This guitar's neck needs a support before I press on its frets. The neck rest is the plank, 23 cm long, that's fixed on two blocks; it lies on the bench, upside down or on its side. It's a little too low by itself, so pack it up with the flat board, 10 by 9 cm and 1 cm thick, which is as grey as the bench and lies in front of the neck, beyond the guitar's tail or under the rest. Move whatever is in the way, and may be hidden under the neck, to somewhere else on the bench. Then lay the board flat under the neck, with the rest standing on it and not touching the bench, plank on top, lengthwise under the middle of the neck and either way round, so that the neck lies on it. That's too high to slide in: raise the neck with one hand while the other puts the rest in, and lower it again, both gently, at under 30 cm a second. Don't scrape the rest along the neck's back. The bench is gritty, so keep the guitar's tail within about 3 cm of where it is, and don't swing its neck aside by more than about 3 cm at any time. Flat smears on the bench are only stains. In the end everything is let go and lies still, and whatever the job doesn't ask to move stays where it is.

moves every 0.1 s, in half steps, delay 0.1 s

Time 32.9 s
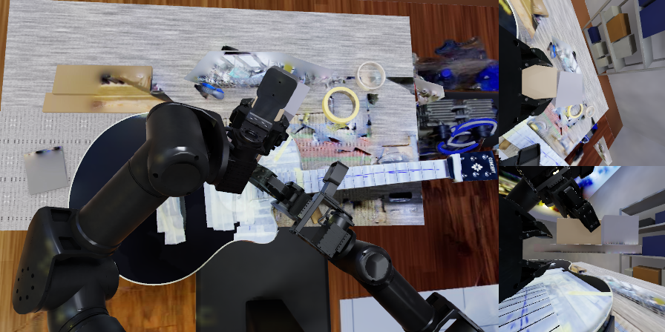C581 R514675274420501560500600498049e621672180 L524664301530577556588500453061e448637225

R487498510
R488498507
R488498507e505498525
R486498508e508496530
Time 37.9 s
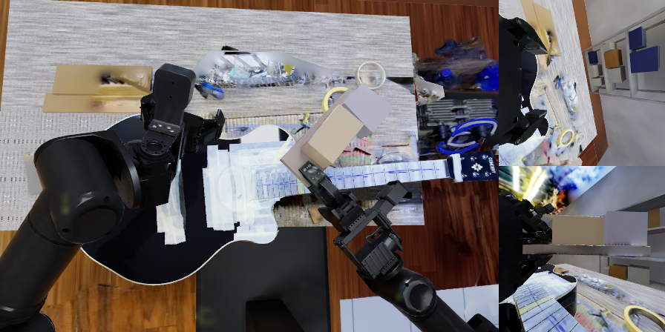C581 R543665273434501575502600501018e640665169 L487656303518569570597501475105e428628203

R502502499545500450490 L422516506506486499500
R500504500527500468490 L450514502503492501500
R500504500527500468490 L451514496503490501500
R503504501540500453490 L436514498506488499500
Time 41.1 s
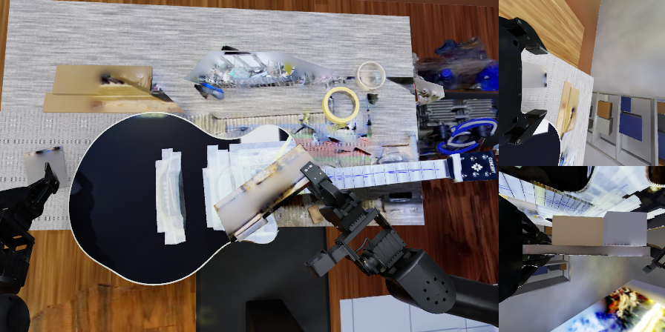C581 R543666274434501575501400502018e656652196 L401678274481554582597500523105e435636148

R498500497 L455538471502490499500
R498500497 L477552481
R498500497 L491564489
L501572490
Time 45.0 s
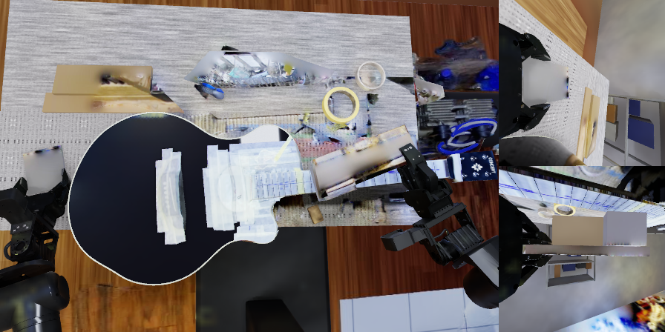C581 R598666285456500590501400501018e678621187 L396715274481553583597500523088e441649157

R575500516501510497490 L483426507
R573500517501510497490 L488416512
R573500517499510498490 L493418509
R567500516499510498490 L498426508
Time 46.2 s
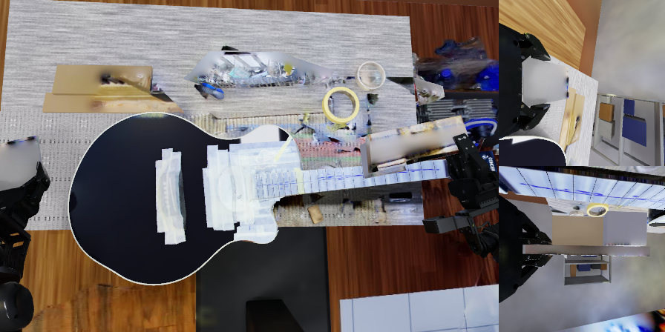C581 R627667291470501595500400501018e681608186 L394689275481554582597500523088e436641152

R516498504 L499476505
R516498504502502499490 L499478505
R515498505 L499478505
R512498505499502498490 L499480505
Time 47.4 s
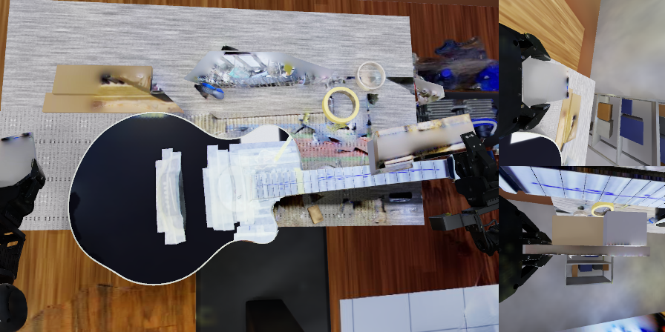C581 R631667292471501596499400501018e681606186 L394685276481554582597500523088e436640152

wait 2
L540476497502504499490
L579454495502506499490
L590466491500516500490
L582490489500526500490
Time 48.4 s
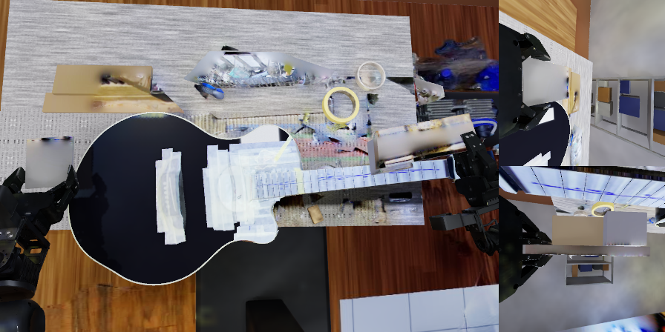C581 R631667292471501596499400501018e681606186 L416678274497553585600500504088e437637145

L576506488500528500490
L547508489497516499490
L548508490497516499490e505500492
L564504490500522500490e505498492
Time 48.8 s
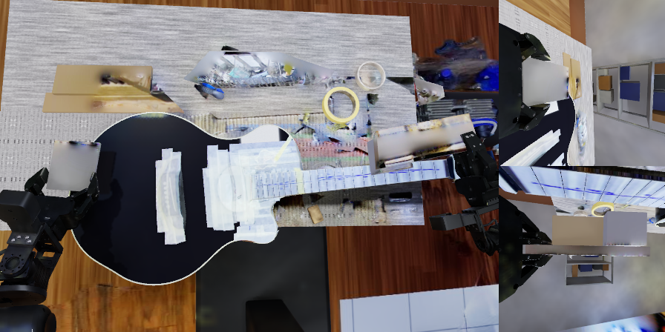C581 R631667292471501596499400501018e681606186 L428678272509553584599500489088e437635143

L576506488499526498490
L548506490497516499490
L546506491498516501490
L563504488500522500490
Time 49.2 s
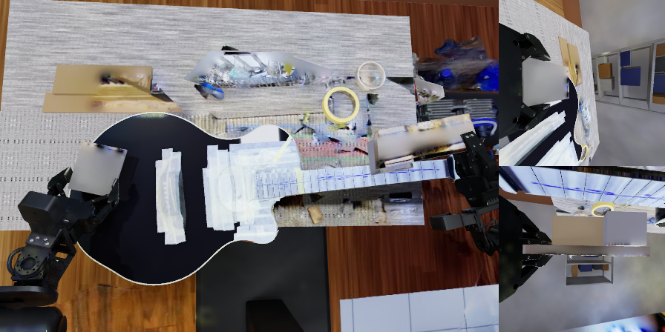C581 R631667292471501596499400501018e681606186 L439679271521553582597500475088e437634142

L578506487500528500490
L548506490498518501490
L548506490497516499490
L563506488499522498490
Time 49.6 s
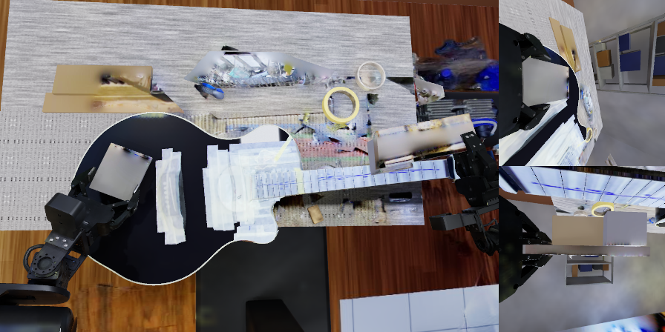C581 R631667292471501596499400501018e681606186 L451679269533553578592500462088e436632142

L578506487500528500490
L548506490498518501490
L548504490497518499490e498502508
L563504488500522500490e495504512
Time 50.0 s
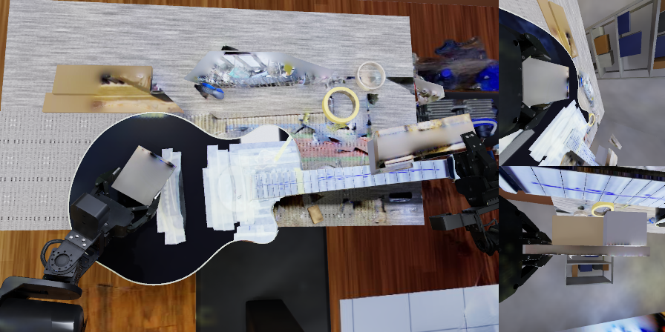C581 R631667292471501596499400501018e681606186 L462679268544553573585500448088e434631144

L577502489500526500490
L549504492499516498490
L547502493500518500490
L563504488500524500490
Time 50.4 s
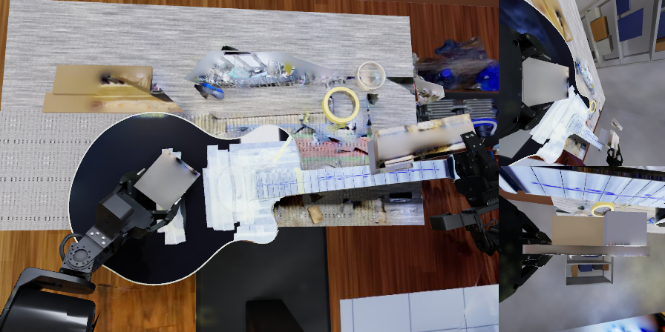C581 R631667292471501596499400501018e681606186 L474680266554553566577500437088e432630147

L576504488500528500490
L548504490500516500490
L548502490500516500490
L563502488498522501490
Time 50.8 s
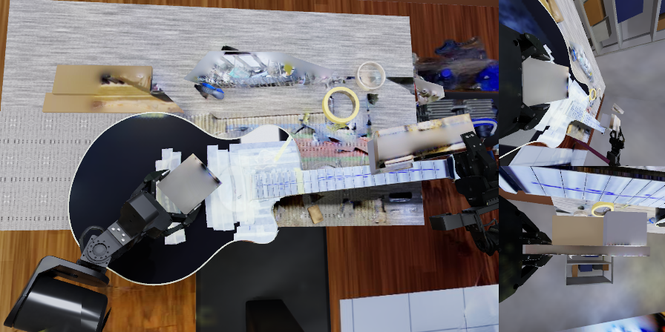C581 R631667292471501596499400501018e681606186 L486680264563553557566500425088e429629153

L577502485500528500490
L549502489499518498490e493504527
L547504489499508498490
L560502488500506500490
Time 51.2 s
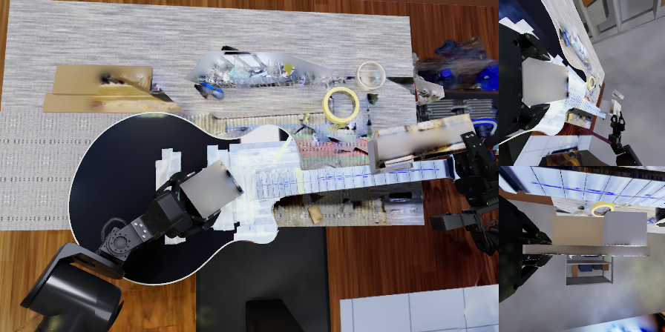C581 R631667292471501596499400501018e681606186 L497680262570553548557500418088e427629158

L578502482500508500490
L551500488
L552500486
L561502485
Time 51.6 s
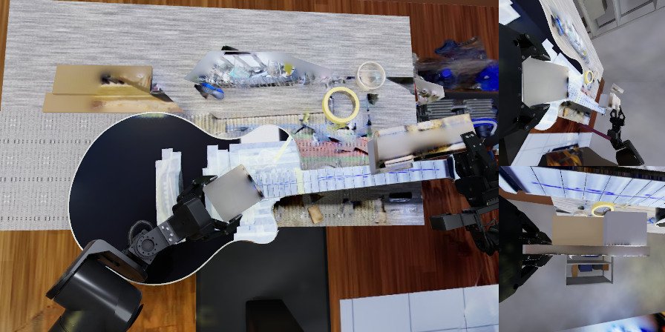C581 R631667292471501596499400501018e681606186 L508681260571553546554501416088e427631162

L577500478
L554500485
L555498486
L564500486
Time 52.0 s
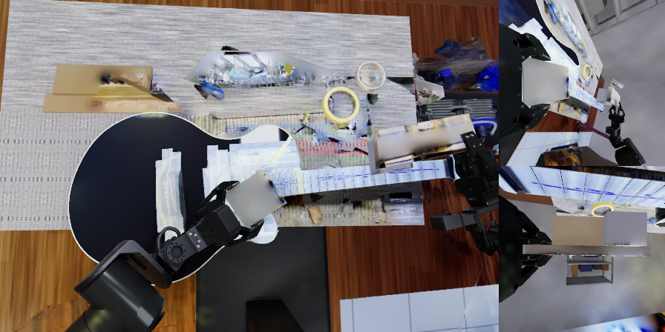C581 R631667292471501596499400501018e681606186 L520681257571553546554500416088e428635166

L578498479
L555498486
L555496486
L564500486
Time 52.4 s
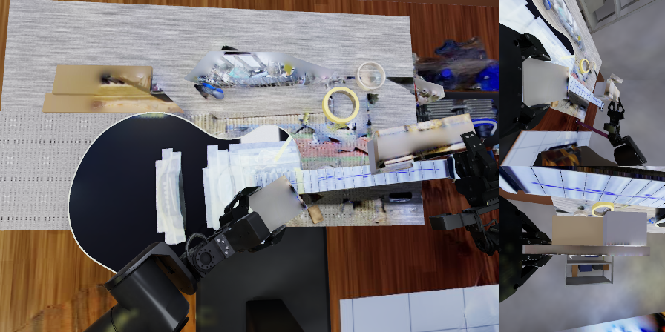C581 R631667292471501596499400501018e681606186 L531681254571553546554500416088e433643169

L578496479
L555496486
L555496486
L563500484
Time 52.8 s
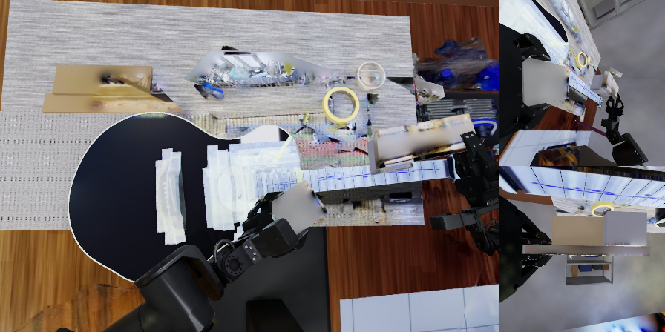C581 R631667292471501596499400501018e681606186 L543682252571553546554500416088e440652173

L579498477
L555498484
L556498485
L564500486
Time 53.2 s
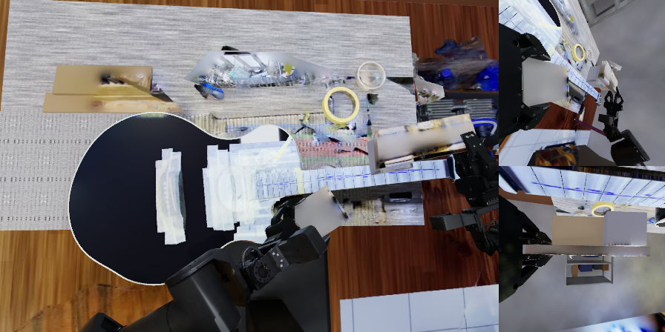C581 R631667292471501596499400501018e681606186 L555682249571553546554500416088e449660176

L577500478
L554500485
L554506485
L562514487
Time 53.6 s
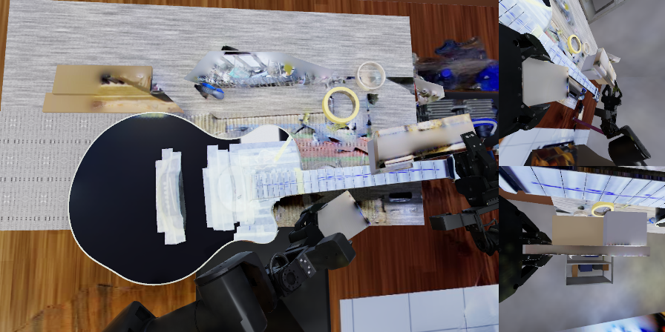C581 R631667292471501596499400501018e681606186 L567682246571553546554501416088e460666179

L571516479
L559536486497496499490
L548554490498488501490
L541566487497486502490
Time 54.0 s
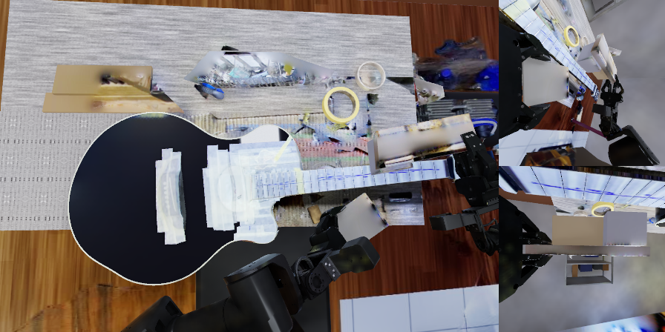C581 R631667292471501596499400501018e681606186 L578686245570552549557501418088e469670180

L539568487497488499490
L533572492497488499490
L530578492497486502490
L523554491498492501490
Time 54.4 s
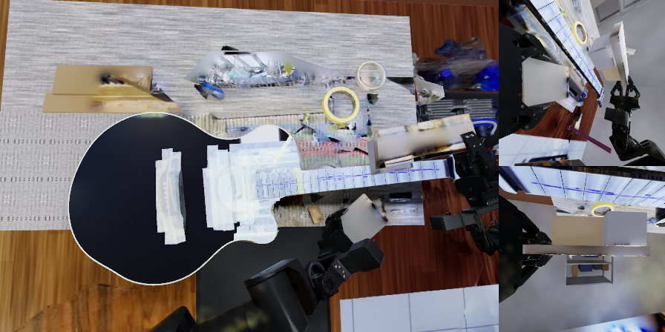C581 R631667292471501596499400501018e681606186 L585699245564552556565501424088e475672175

L521552499497488499490e525504495
L523558519498480501490
L523554515498484501490
L513528534498480501490
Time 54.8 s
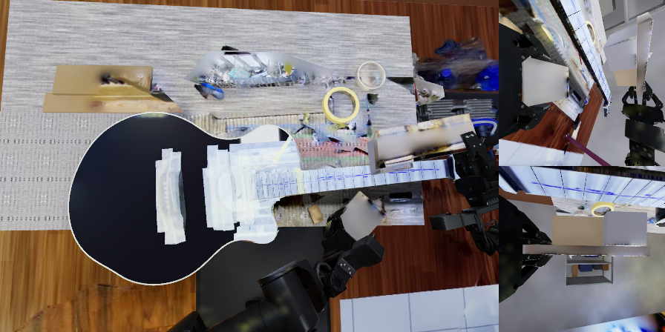C581 R631667292471501596499400501018e681606186 L589709247558552563573500432088e482673173

L503516556498474501490
L503506563499474498490e544504523
L501510564500474500490e540502532
L502508573501474502490
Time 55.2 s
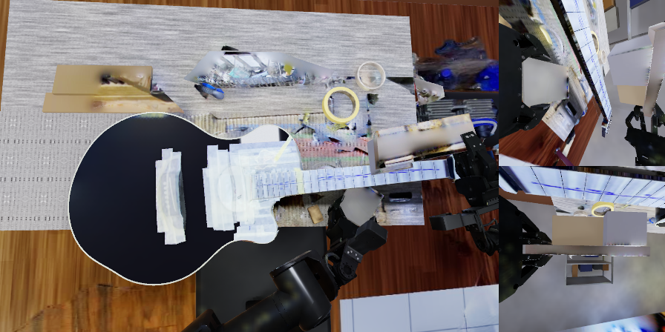C581 R631667292471501596499400501018e681606186 L589713257546553571584500446088e491674174

L504504565500476500490
L500512544500482500490
L502520527500490500490e507498535
L500516512e494500534
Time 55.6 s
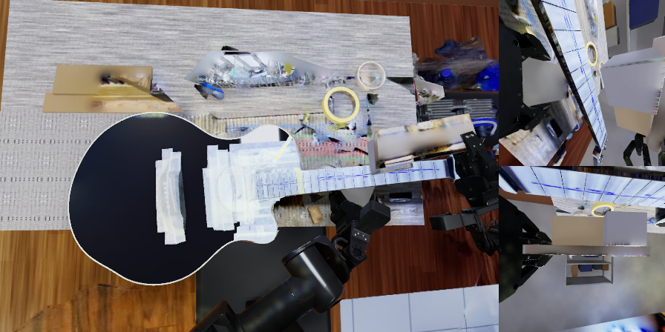C581 R631667292471501596499400501018e681606186 L590714268535553577591499459088e499674179

L500504507
L502504499498500501521
L502504496498500501521
L501502497500500500517
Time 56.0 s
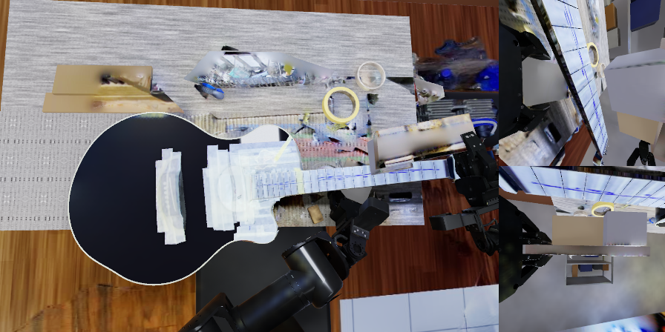C581 R631667292471501596499400501018e681606186 L590715270534553578592500460096e498674182

L502502499500500500506
hold
hold
hold
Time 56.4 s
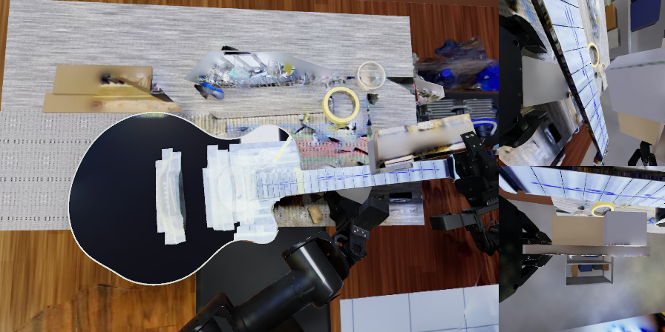C581 R631667292471501596499400501018e681606186 L590716270534553578592500460108e498674182

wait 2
L497478463
L493456425
L498448413500506500478
L503454422500512500478e458500488
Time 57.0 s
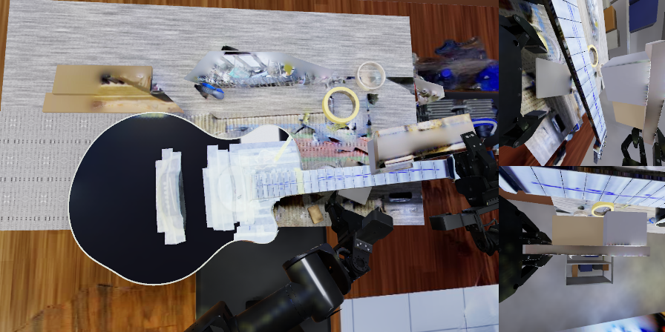C581 R631667292471501596499400501018e681606186 L589710261534553578592500460106e495674178

L497452455498524501483e444498526
L492450482499536503495
L484440505503536501500
L482444506501536502500
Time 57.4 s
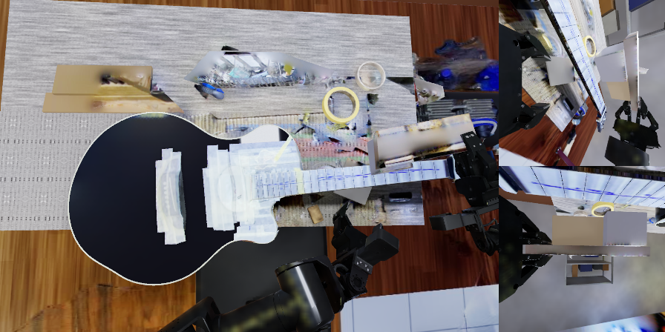C581 R631667292471501596499400501018e681606186 L589702251548556568582500443086e485673181

L482444506501536502500
L482442508501536502500
L481444507501536502500
L482442508501534502500
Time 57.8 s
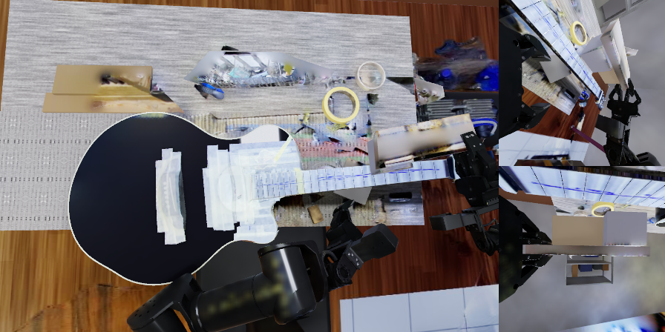C581 R631667292471501596499400501018e681606186 L586693249564558551563499422086e476670193

L465452519500534504500
L448456533501532506500
L432470547503524510500
L432476547502520508500
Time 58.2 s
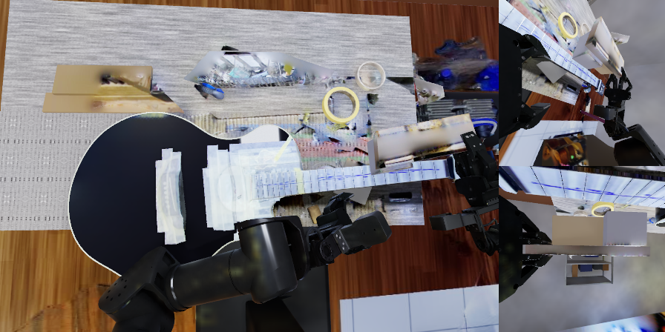C581 R631667292471501596499400501018e681606186 L579685251572561532542498409086e466663206

L431482545502520508500
L456486535503510505500
L455490534501508506500
L447490529500516507500
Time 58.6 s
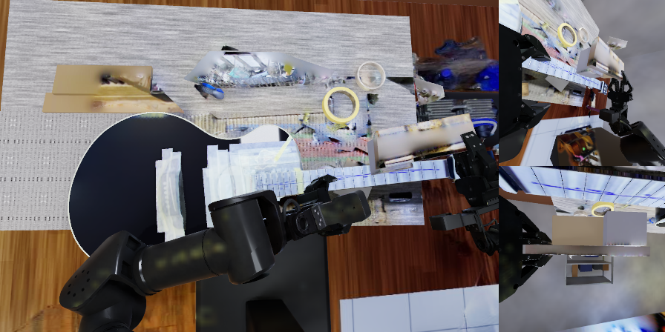C581 R631667292471501596499400501018e681606186 L568682257573564523530500405086e455653213

L435488543502516508500
L457490530501510506500
L463494524500508504500
L467494519500510504500
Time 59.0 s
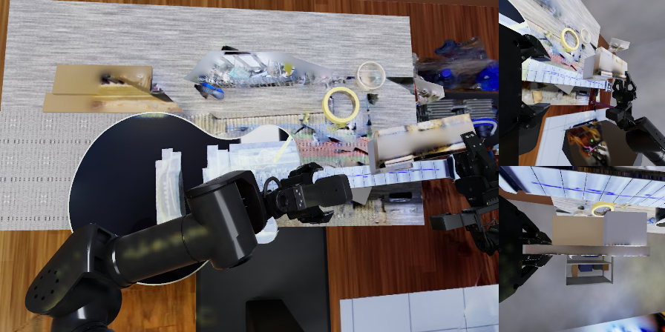C581 R631667292471501596499400501018e681606186 L559680262572567515520500402086e448645217

L465494523501508506500
L475492517500508504500
L479494515
L482496513501504502500
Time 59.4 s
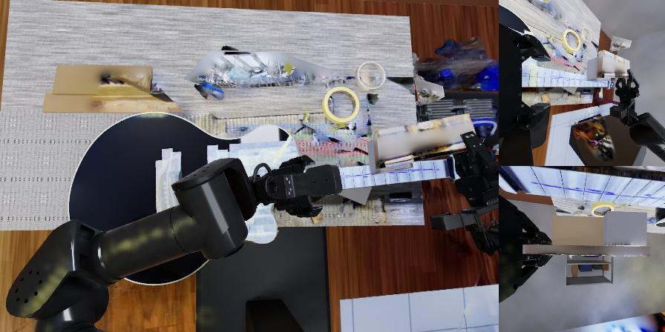C581 R631667292471501596499400501018e681606186 L553679265571570510514500401086e444640218

L486498511
L486498511501504502500
L486498508
L487496510501502502500
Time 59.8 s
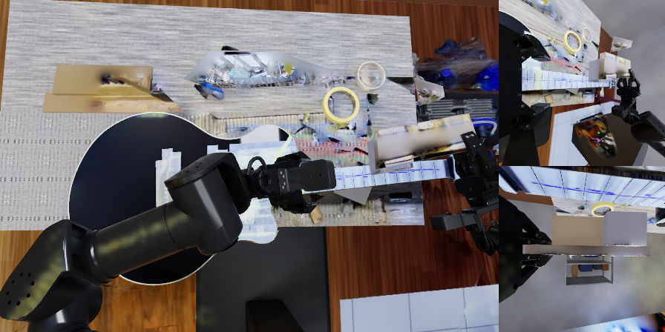C581 R631667292471501596499400501018e681606186 L550679266571570508511500401086e443637219

L489496509
L492496507
L496498505
hold
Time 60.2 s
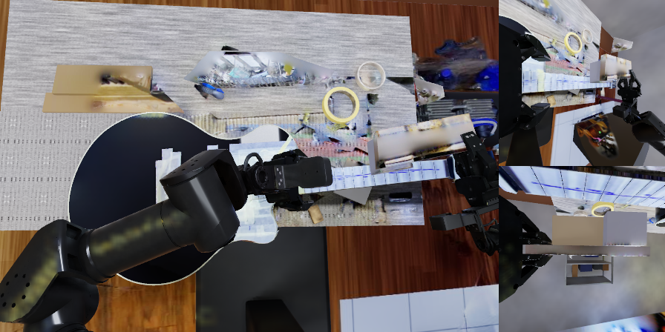C581 R631667292471501596499400501018e681606186 L549679267570571507510500401086e442636219

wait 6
R499500470500504500490 L512516500
R499500440 L524532502
R496508423498504501490 L531540498
R499510424497506499490 L531540498
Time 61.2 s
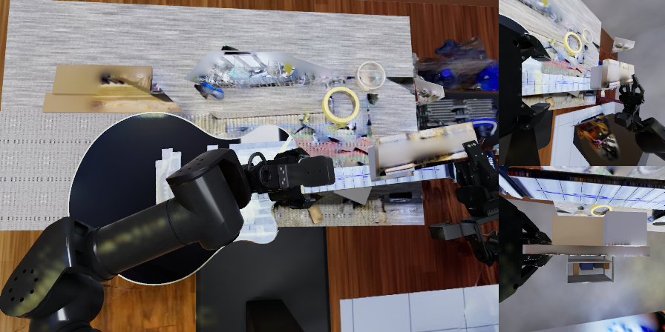C581 R631665286473499596500400499018e681603186 L551682269570571508510501401086e444638219

R495510421497506499490 L531540498
R496508423 L531540498
R498510422496504500490 L530540499
R501508423496506500490 L531542498
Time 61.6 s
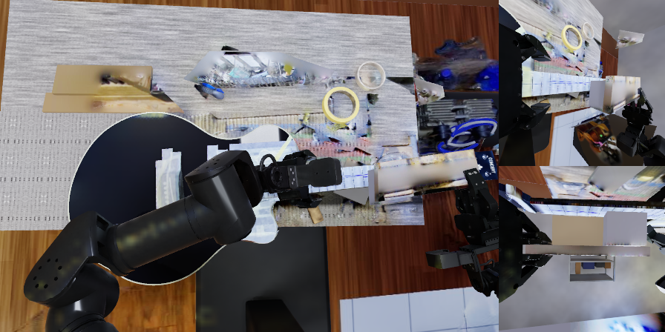C581 R630666271477499597499400499018e682598184 L557690269570571508510501401086e449642221

R496508423496506500490 L531540498
R494520427497506499490 L519524496
R491532426 L507508496
R490528448497502502490
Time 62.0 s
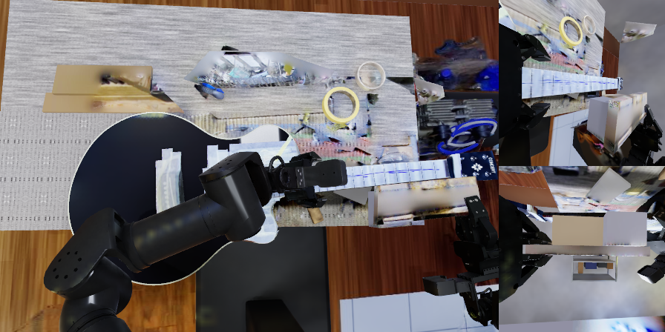C581 R630668257481499598499400499018e682597183 L561696269570571507510500401086e453645222

R487542475 L502502499500500500460
R481560491 L502502499500500500460
R481566491 L502500499500500500460
R480566493 L502500499500500500460
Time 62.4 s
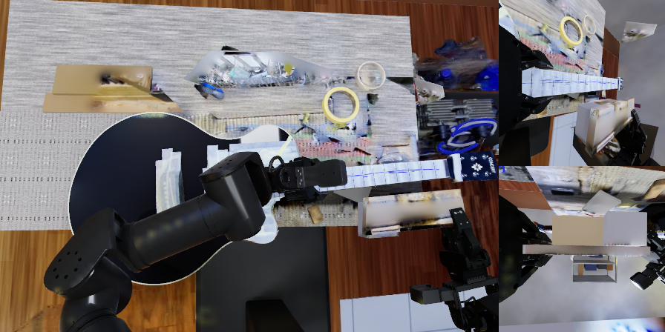C581 R627677253482500598500400500018e681607181 L561696269570571507510500401055e453645222

R480570498 L501500502500500500460
R482568497 L501500502500500500460
R488542495 L501500502500500500460
R494516497
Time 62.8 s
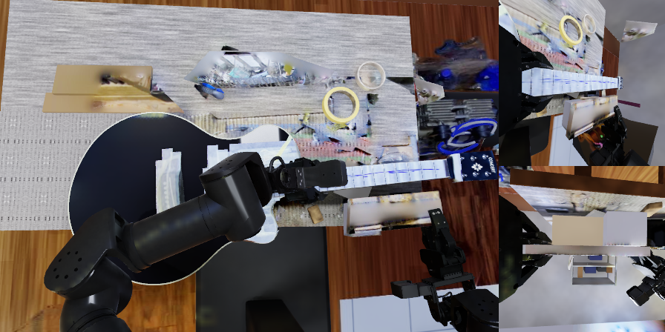C581 R624689252482500598499400500018e678620179 L562696269570571507510500400053e453645222

R496502498
L498490501501498497490
L497478502500498496490
L494468501500500493490
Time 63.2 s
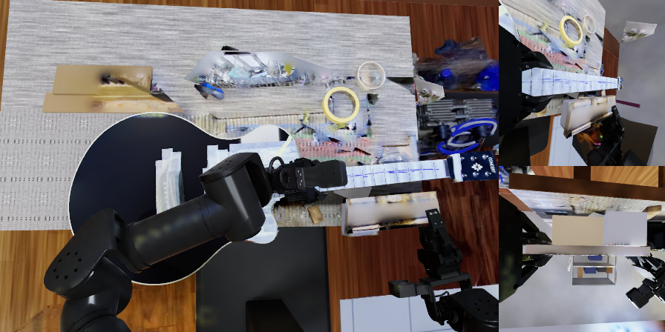C581 R624690252482500598499400500018e678622179 L562695269571570507511500401053e452645221

L493464504501500495490
L493466504501500495490
L493468504501500495490
L494474506
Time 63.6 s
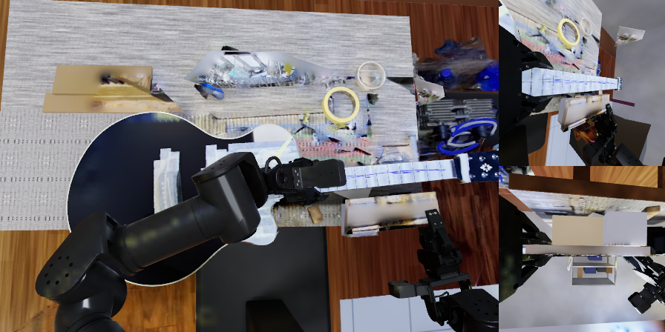C581 R623690252482500598500400500018e678622179 L561690268573568507511499401053e450644220

L496482505
L496482505502500496490
L496480505
L496478505
